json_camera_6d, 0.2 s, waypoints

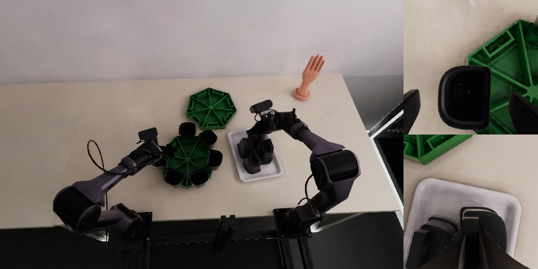R 241 -27 1033, -17 11 98, 92 -34 20, 11. L -179 80 974, -8 12 99, 97 -20 11, 90. Camera 1010, -1 -50 -86
{"right": {"position": [0.241, -0.027, 1.033], "rotation": [-0.352, -0.935, 0.041, 0.920, -0.338, 0.196], "gripper": 0.011}, "left": {"position": [-0.179, 0.080, 0.974], "rotation": [-0.213, -0.971, 0.105, 0.974, -0.202, 0.105], "gripper": 0.090}}

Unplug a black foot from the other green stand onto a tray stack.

{"right": {"position": [0.242, -0.027, 1.033], "rotation": [-0.352, -0.935, 0.041, 0.920, -0.338, 0.196], "gripper": 0.030}, "left": {"position": [-0.179, 0.080, 0.974], "rotation": [-0.214, -0.971, 0.105, 0.974, -0.203, 0.105], "gripper": 0.090}}
